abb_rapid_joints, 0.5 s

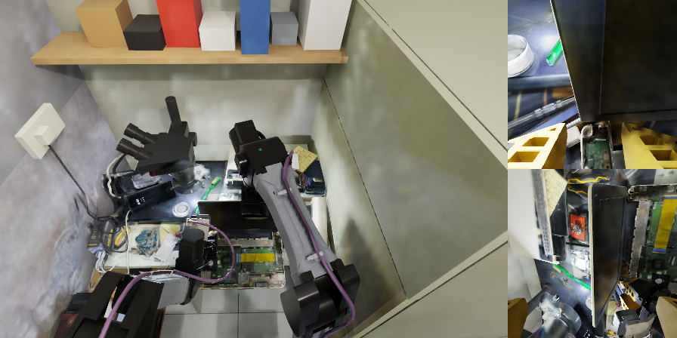R joints 20 100 113 -82 8 109, 362 -55 276, 39 -1 -92, -92 1 -39, 93. L joints -13 88 21 37 -8 -5, 361 105 62, 86 -5 -50, -6 -100 -1, 37. Camera -59 -42 830, 67 -1 -74, -1 -100 0
T_ROB_R: MoveAbsJ [20.0,100.2,113.4,-81.8,7.9,109.3], vmax, fine, tool0;
T_ROB_R: g_MoveTo 93.0;
T_ROB_L: MoveAbsJ [-13.3,87.7,20.6,36.9,-8.4,-4.6], vmax, fine, tool0;
T_ROB_L: g_MoveTo 36.6;

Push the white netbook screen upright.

T_ROB_R: MoveAbsJ [20.0,100.2,113.4,-81.8,8.0,109.3], vmax, fine, tool0;
T_ROB_L: MoveAbsJ [-12.6,88.6,21.4,37.9,-8.1,-4.2], vmax, fine, tool0;
T_ROB_L: g_MoveTo 36.4;
